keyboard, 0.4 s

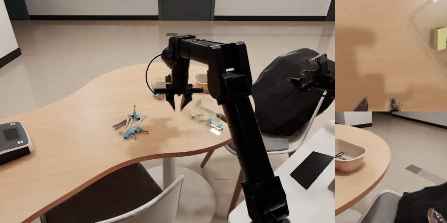R 525 433 952, -59 13 80, 80 -6 60, 88. L 37 487 791, -3 99 11, 100 2 8, 20. Camera 565, 0 53 85, 100 0 0

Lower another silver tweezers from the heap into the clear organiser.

L> a50 r1 s7 i4 e10
